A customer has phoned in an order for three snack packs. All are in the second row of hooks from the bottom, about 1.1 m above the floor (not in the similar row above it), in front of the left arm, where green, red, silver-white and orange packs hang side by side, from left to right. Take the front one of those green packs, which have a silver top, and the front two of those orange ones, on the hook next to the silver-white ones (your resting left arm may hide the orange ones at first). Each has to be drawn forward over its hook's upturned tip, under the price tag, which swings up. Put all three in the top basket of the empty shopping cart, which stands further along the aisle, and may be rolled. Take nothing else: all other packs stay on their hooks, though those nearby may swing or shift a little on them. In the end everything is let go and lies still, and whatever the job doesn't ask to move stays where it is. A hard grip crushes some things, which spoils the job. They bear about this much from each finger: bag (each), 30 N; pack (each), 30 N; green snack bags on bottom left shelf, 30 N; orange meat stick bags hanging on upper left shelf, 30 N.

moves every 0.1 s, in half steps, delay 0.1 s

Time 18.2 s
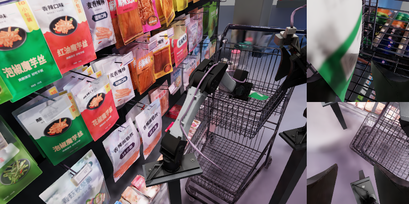C536 R595596392425565512516500599058 L617663475554553566534415541050

L500496500
L500496500
L500496500
L500494500
L500494500
L500494500
L500494500
L500494500
L499494502
L499494502
L499496502
L500496500
L500496500
L500496500
L500496500
L500496500
L499496502
L500496500
L493500491497500501500
L485502480494500504500
L470508463487500510500
L456514446484500513500
L454514436481500514500
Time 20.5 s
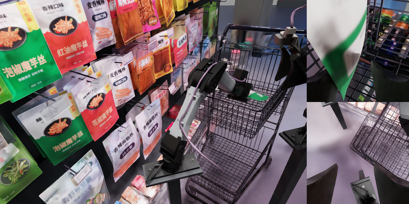C536 R595596392425565512516500599058 L613663472550558564537419545050

L451514433481502514500
L456478441491504511500
L460442452502506510500
L461398459514508508500
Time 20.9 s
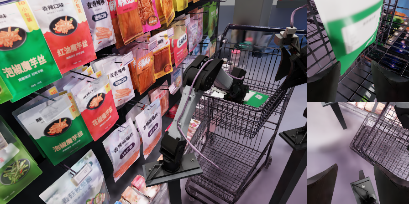C536 R595596392425565512516500599058 L605658465546564561541424550050

L457382459519512511500
L453384458524514515500
L453390458525514517500
L443402460525514522500
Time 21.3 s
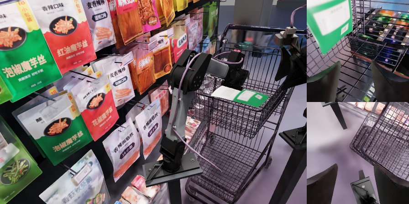C536 R595596392425565512516500599059 L598630461548555568542417537050

L435408465527514527500
L412418471534514532500
L396426479539512536500
L365458489542508544500
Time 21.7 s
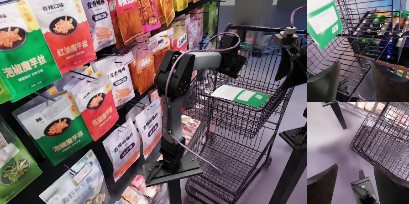C536 R595596392425565512516500599059 L586608456548546575550416519050

L350496494540506552500
L345534500538506558500
L348548504537506560500
L350558500535508561500
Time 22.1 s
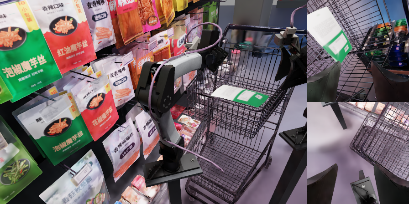C536 R595596392425565512516500599059 L559601457536533587565424501050

L355558498532510562500
L360556496532514562500
L365558496530516561500
L371566496526514559500
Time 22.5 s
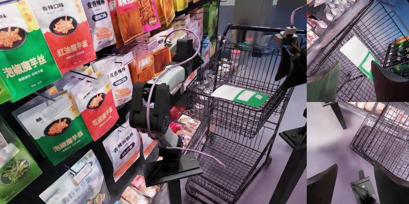C536 R595596392425565512516500599059 L529601458523519595582444491050

L377574497523514558500
L383588499517512556500
L385598503512508553500
L395614507505502548500
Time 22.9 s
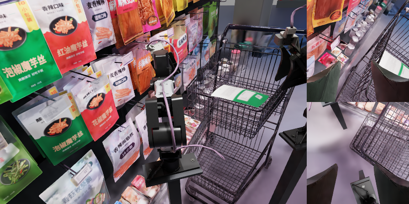C536 R595596392425565512516500599059 L499605460510503599596472491050

L398626510501496544500
L400644515492490538500
L397654516489484535500
L412640523487488525500
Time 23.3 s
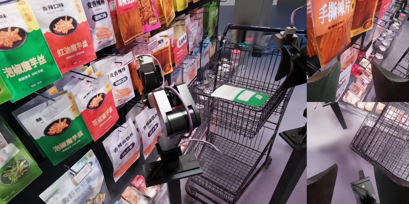C536 R595596392425565512516500599059 L479617463497495600600492503050

L423630527484492517500
L438604536483500510500
L448586545482504505500
L465552546489508504500
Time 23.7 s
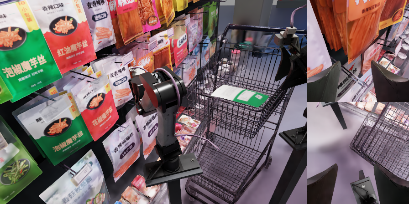C536 R595596392425565512516500599059 L466630469490500600599497510050

L477532538494510504500
L496532520493510501500
L504532511493510501500
L511532505493510501500
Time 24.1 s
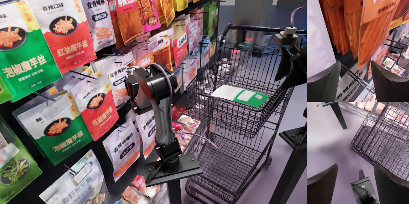C536 R595596392425565512516500599059 L462630473490499600600498510050

L509532504493510501500
L509532504493508501500
L509532504493508501500
L508526501494506499500
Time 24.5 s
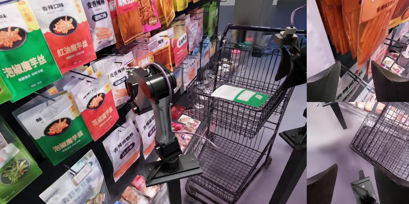C536 R595596392425565512516500599059 L463632473492501600600498508050

L506514501496504500500
L504508500
L501506498
L500506500
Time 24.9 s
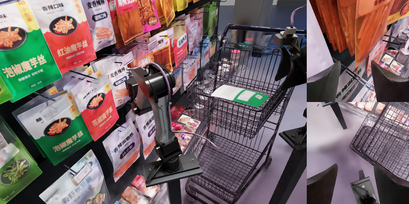C536 R595596392425565512516500599059 L464633473494502600600499506050

L500506500
L500504500
hold
hold
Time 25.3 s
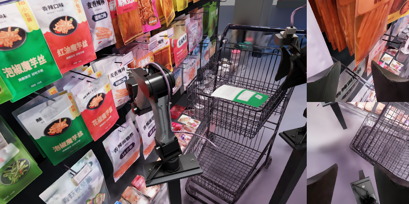C536 R595596392425565512516500599059 L464634473494502600600499506050

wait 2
L502500512
L503500523500502500500
L506498542
L514498554
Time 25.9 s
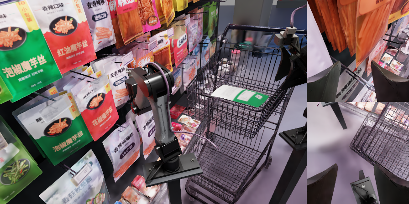C536 R595596392425565512516500599059 L463634476495503600600498505050

L526496559502510501500
L530498557502516501500
L536498553500524500500
L546500550500534500500
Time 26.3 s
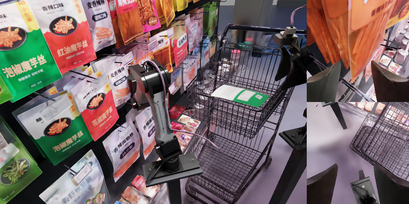C536 R595596392425565512516500599059 L465634485500503600600499500050

L545498526502544501494
L541498500500552500494
L537500485500548500500
L523496482502540501500
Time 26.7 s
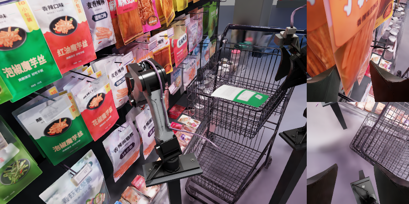C536 R595596392425565512516500599059 L470634488521503598598498479044

L521498487502528501500
L516498494502518501500
L512498498502510501500
L506498501500506500500
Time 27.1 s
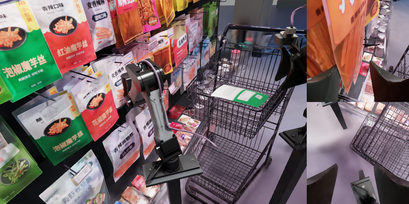C536 R595596392425565512516500599059 L472634487531502595595498469044

L504498502500504500460
L502498501502504501460
L500500500500502500475
L498502499500500500493
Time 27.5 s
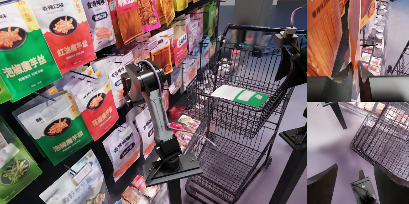C536 R595596392425565512516500599059 L472634487532502595595498468007

L500502500500500500493
L500502500500500500494
L503500493
L511500485
